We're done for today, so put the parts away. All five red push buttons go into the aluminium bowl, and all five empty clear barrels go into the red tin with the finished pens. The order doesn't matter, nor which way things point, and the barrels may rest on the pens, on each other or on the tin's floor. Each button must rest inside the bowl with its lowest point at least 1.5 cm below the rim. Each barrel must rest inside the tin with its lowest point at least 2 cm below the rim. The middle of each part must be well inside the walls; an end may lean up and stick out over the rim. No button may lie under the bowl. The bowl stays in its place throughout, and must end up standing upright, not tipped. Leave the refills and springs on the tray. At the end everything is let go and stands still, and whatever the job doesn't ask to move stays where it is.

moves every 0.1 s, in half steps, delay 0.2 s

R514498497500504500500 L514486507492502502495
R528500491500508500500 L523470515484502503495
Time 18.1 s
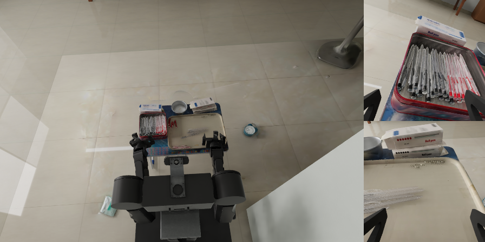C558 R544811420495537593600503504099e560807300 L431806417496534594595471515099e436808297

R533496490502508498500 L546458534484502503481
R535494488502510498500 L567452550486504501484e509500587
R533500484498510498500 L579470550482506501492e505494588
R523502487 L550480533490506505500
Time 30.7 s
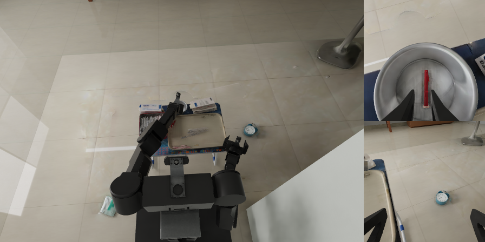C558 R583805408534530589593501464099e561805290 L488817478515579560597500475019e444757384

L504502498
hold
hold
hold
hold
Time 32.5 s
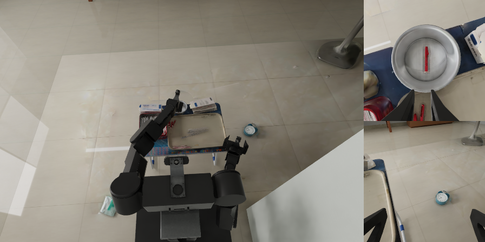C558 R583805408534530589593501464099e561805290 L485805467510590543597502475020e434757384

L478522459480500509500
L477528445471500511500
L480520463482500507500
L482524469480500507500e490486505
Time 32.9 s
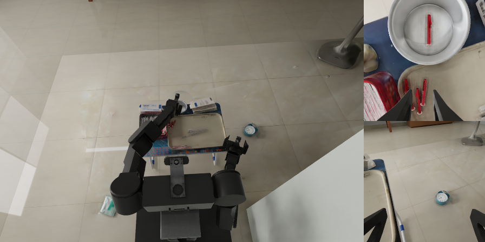C558 R583805408534530589593501464099e561805290 L482807457502596526597505474024e432757384

L482530463474500509500e499478510
L475520479481500515500
L480508499490496507500
L490512503494498504500
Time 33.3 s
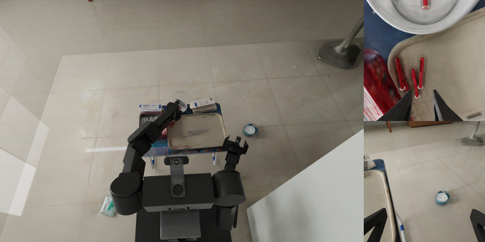C558 R583805408534530589593501464099e561805290 L480814449497599510596505472024e432756384

L498516500494500502500
L508512498e511480511
L508510498496500500500e511476513
L494504506500502508500
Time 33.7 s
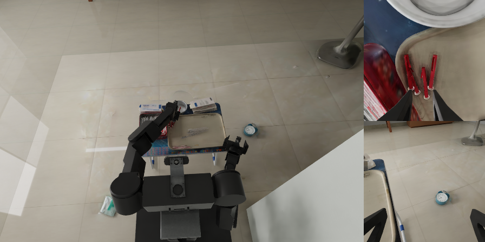C558 R583805408534530589593501464099e561805290 L477818448495600504596506474024e433755385

L496504508498498504500
L504506502
L510500503
L508496502e504486506
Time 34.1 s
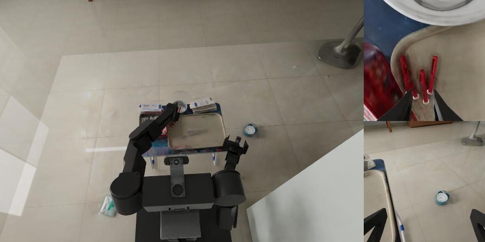C558 R583805408534530589593501464099e561805290 L476821448492600502596508474024e435753386

L506494502e502486506
L498490506
L500488508
L500490506
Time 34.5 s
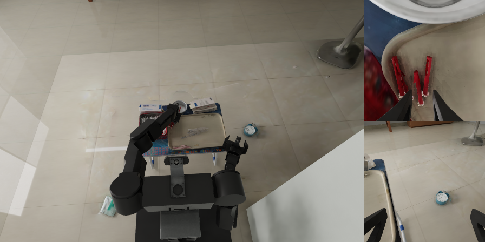C558 R583805408534530589593501464099e561805290 L477822447493600500596507473024e436752386

L500490506
L500494504
hold
hold
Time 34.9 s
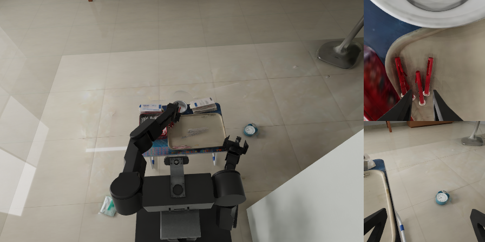C558 R583805408534530589593501464099e561805290 L477821448493600501596507474024e436752387

hold
L502504498
L502510498
L502512498
L502516494
L502522494
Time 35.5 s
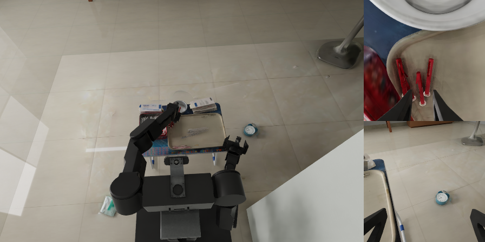C558 R583805408534530589593501464099e561805290 L477821448493600502596507474024e436751387

L504520494e510492505
L504514492e508490504
L498506496
L500496504
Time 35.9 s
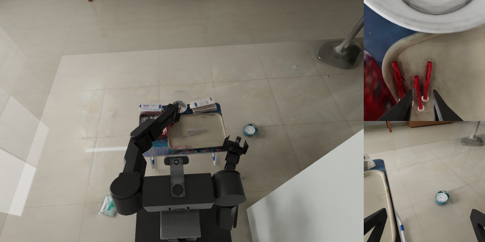C558 R583805408534530589593501464099e561805290 L478823448494600501596506474024e437751387

hold
hold
hold
hold
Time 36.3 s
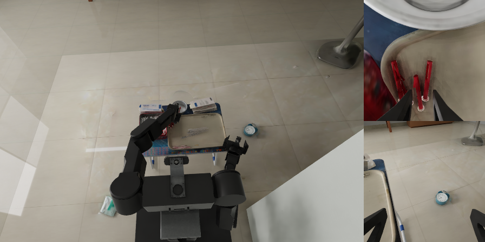C558 R583805408534530589593501464099e561805290 L477823448493600501596507474024e437750387

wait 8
L500508500
L500514500
L500518498
L500522494
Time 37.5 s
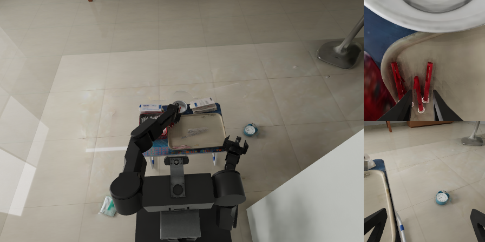C558 R583805408534530589593501464099e561805290 L477824448493600502596507474024e438750387

L498520494
L498516492
L498514492
L501514490e504494502
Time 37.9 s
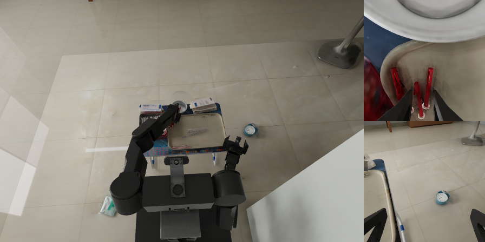C558 R583805408534530589593501464099e561805290 L477825449493600503596508474024e439750387

L501514490496500500495e504492504
L494510494498502504495
L494508496498500500492
L494506498498498500492
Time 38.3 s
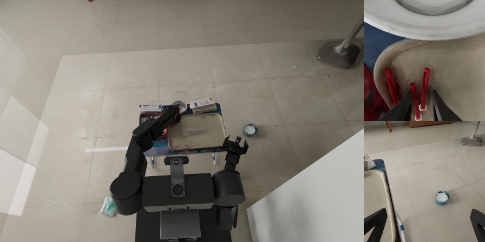C558 R583805408534530589593501464099e561805290 L478826448493600502596507473021e440749388

L496506496498498500493
L498506496498498498495
L498506498500500498495
L498506496500500500495
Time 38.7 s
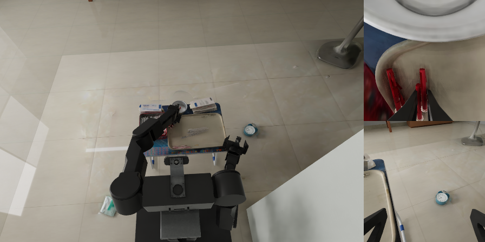C558 R583805408534530589593501464099e561805290 L478826449493600502596508473010e440749388

L500504496498500500495
L500504496498500498495
L500486496500500498506
L500470496
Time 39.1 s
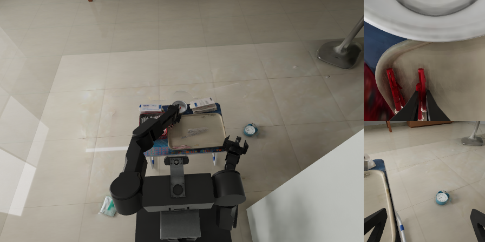C558 R583805408534530589593501464099e561805290 L478826449493600502596508474009e440749388

L500442500e471464511
L502420506e471450515
L497428518508506504500
L501456518508504502500
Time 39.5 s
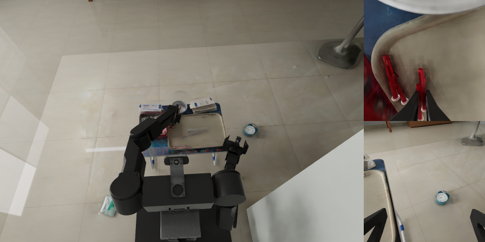C558 R583805408534530589593501464099e561805290 L478822445494600498597505475009e437748388

L500488506
L498494504
L500492504
L498492504
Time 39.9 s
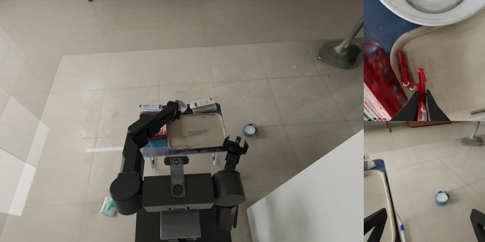C558 R583805408534530589593501464099e561805290 L478815448494600501596506474009e435743389

L500494504
L498496502
L498498504
L498496504
L498498504
L498496504
L498498502
L498498502
L498498502
L498498502
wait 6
L505484516506500496500
L512470533514500493500
L523444557527500489500
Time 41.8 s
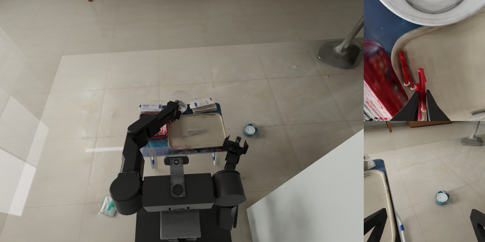C558 R583805408534530589593501464099e561805290 L478815448493600502596507474009e435743390

L532426572533500486500
L538420576535502484500
L542422576535502484500
L545452566533502484500
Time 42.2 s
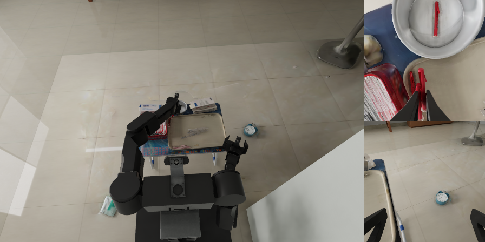C558 R583805408534530589593501464099e561805290 L480805460499598522597507475009e435739391

L545474560533502484500
L532516540527500485500
L521548525523500487500
L516572503513500491500
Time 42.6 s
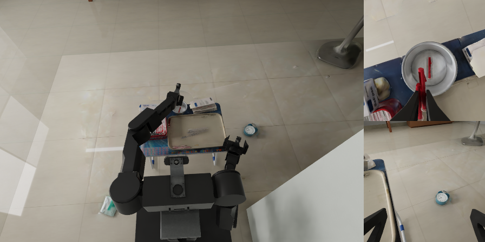C558 R583805408534530589593501464099e561805290 L486794475509588547597504474009e437737391

L515582489502498492500
L518566491504500492500
L520556495504500494500
L517544491
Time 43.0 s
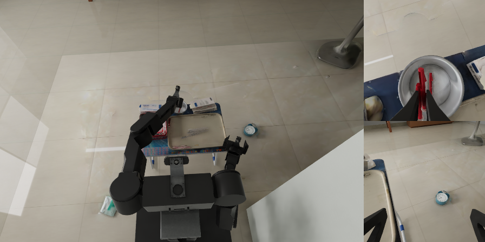C558 R583805408534530589593501464099e561805290 L486802479513580558597503475009e439742390

L515546489498500496500
L517540491502502494500
L515546489500500494500
L517540485
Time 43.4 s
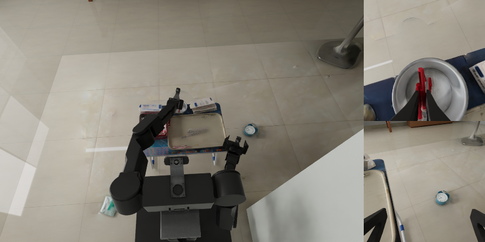C558 R583805408534530589593501464099e561805290 L487807481514577562597503474009e441745389

L517534487498500496500
L519530489
L517536487498500496500
L519536487500500496500
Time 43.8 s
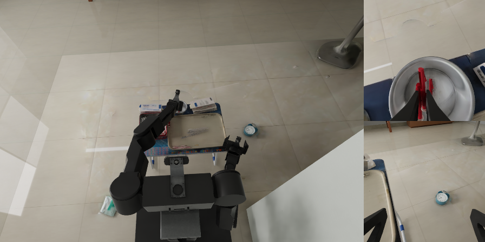C558 R583805408534530589593501464099e561805290 L487811481515575564597502474009e442747389

L517538487
L517532487
L517526487
L517520487
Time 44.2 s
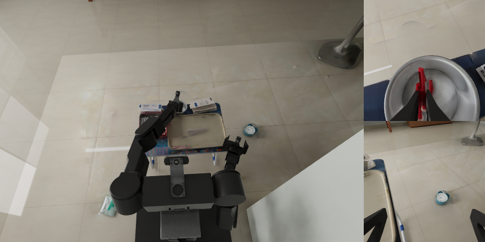C558 R583805408534530589593501464099e561805290 L487814481515574565597503474009e444748388

L517520485496500496516
L519518485496500494516
L519518485496500494511
L515516489
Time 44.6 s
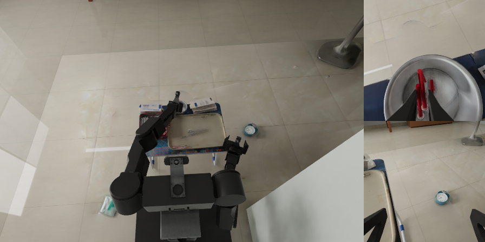C558 R583805408534530589593501464099e561805290 L487815481515574565597502475017e445749388

L512506495
L508500498
hold
hold
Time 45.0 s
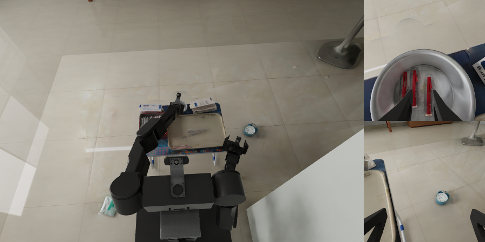C558 R583805408534530589593501464099e561805290 L489817480517575564597500474023e445750388

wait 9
L498478500
L498456500
L502430494500502502500
L498416492500500504500
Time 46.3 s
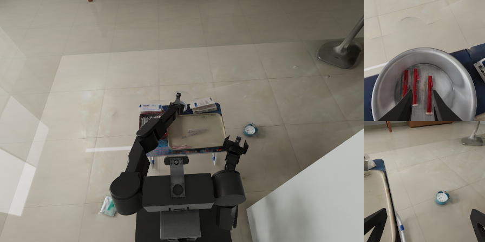C558 R583805408534530589593501464099e561805290 L489816479516576563597500476023e444750388

L491424480493496510500
L484442465485492515500
L480472455481490519500
L476488455481490521500
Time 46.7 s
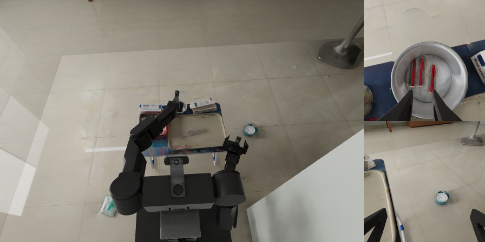C558 R583805408534530589593501464099e561805290 L485808473509582556598502483023e437748388

L472494458481488521500
L468494462481488521500
L466500468483488521500
L471502474485490519500
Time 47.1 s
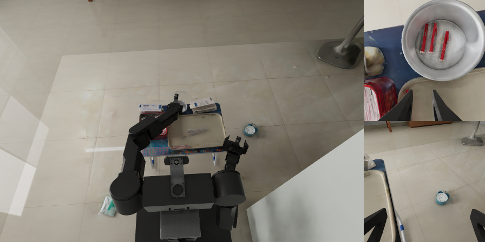C558 R583805408534530589593501464099e561805290 L481810461493592539599511492023e436746389

L479500483489492515500
L488502499497496512500
L498504508502500508500
L502506506502500506500
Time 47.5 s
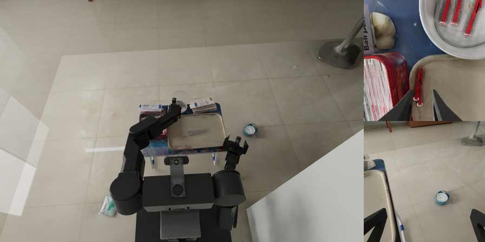C558 R583805408534530589593501464099e561805290 L475814454481595525598520498023e437745389

L500508502
L498510502500500506500
L500516498
L502518496
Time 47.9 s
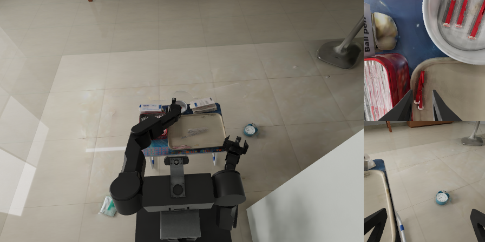C558 R583805408534530589593501464099e561805290 L474815455479595525598521500023e439745389

L502516496500502504500
L502512498
L504504500
L504500498
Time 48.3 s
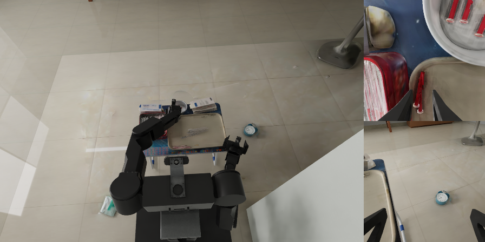C558 R583805408534530589593501464099e561805290 L474818455478595524597522501023e440747389

L504500500
L504500500
L504500498
L504500500
L504498500
L504500500
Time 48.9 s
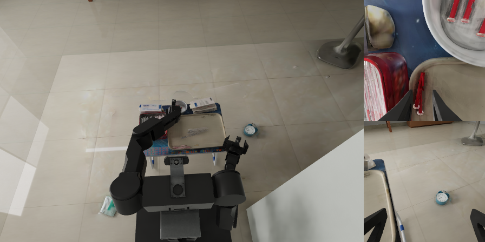C558 R583805408534530589593501464099e561805290 L474819455477594524597523501023e441747389

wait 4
L496502498498498502500
L494504496498496502500
L490506495
L490508495
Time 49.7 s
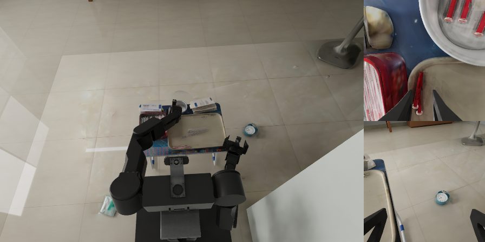C558 R583805408534530589593501464099e561805290 L474819455477594524597524500023e441747389

L490512497
L490512499
L490508501
L490504501
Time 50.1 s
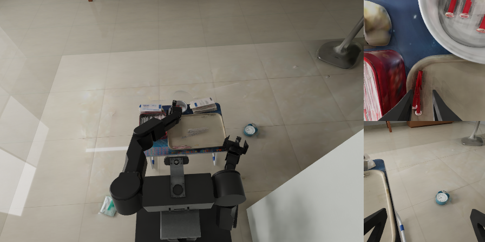C558 R583805408534530589593501464099e561805290 L474820454476594523597524500023e442748388

L494500502
L496500502
L496500502
L496500502
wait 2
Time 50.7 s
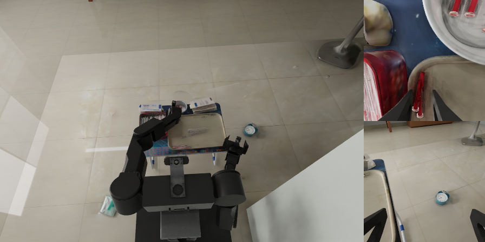C558 R583805408534530589593501464099e561805290 L473821454476594523597525501023e442748388

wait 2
L498508500
L498514500
L498520496
L504522496
L506514496500498498495
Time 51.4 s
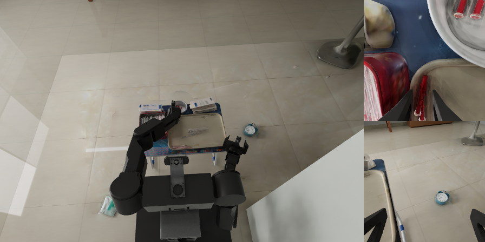C558 R583805408534530589593501464099e561805290 L472822454475594524597525501023e442748388

L506504498500498498495
hold
hold
hold
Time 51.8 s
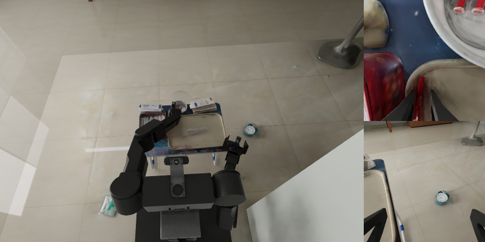C558 R583805408534530589593501464099e561805290 L472825454475594524597526501018e443750388

hold
L502500498500498498492
L502500498500498500492
L502500498498500500495
hold
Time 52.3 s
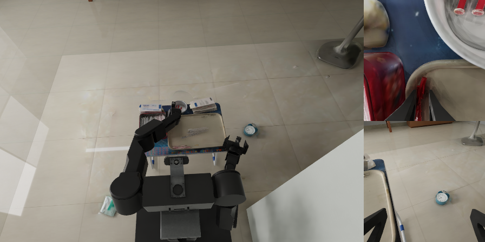C558 R583805408534530589593501464099e561805290 L472824454475594524597525502012e443750388

hold
hold
L500500500500500500490
L500500500500500500490
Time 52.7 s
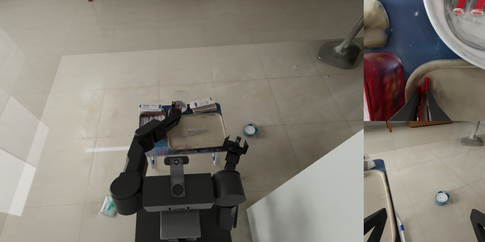C558 R583805408534530589593501464099e561805290 L473824454475594524597525502010e443750388

hold
hold
hold
L500488500
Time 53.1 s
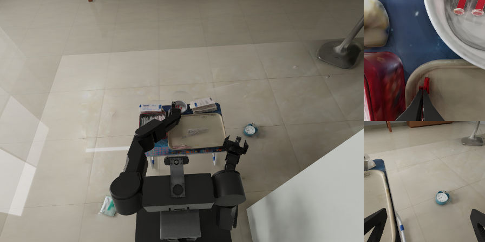C558 R583805408534530589593501464099e561805290 L473824454475594524597525502001e443750388

L500474500
L500444502
L496418508
L487428521508502502499
L487458521508502502499
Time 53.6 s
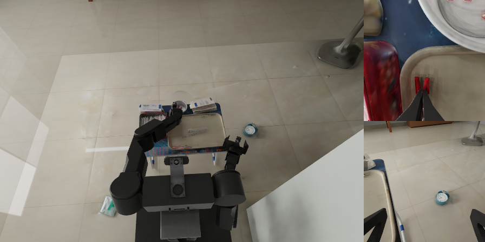C558 R583805408534530589593501464099e561805290 L475821451476595520597524502001e442749388

L490488507
L490494505
L490494505
L488494505
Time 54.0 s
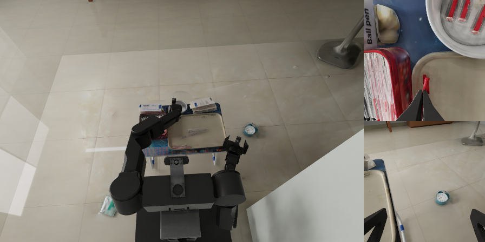C558 R583805408534530589593501464099e561805290 L475814453477595522597523502001e440744389

L490494505
L492498504
L496498502
hold
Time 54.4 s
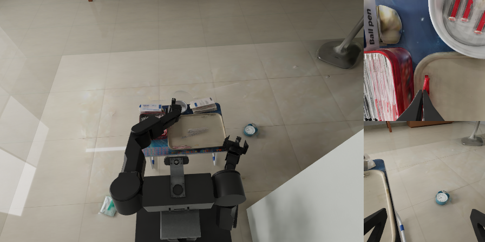C558 R583805408534530589593501464099e561805290 L474814453476594523597524502001e439744389

hold
L509484517506506496499
L520472533512510493499
L537448556523514485499
L552428575529516479499
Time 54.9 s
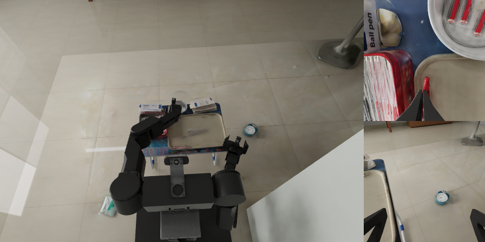C558 R583805408534530589593501464099e561805290 L474814455477594525597524500001e439744389

L554432573527518477499
L549450565523516479499
L538474538515510485499
L534502534515510485499
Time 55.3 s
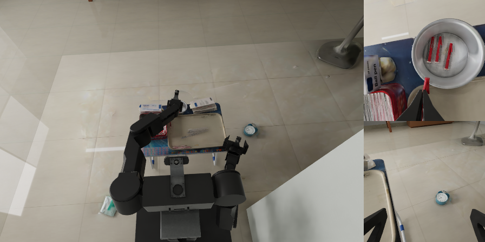C558 R583805408534530589593501464099e561805290 L481803468492589546598514489001e438741390

L538520542521516481499
L527546527515510483499
L512568505505504486499
L506558492498502492499
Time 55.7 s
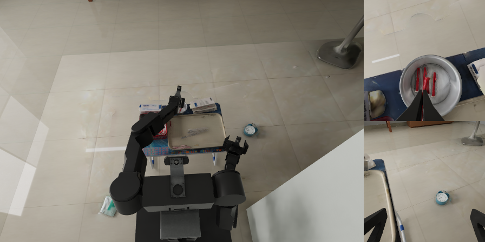C558 R583805408534530589593501464099e561805290 L487800478506579561598508480001e440742390

L508542494498500492499
L516530501502502492499
L516536495500502492499
L515536489496500494499
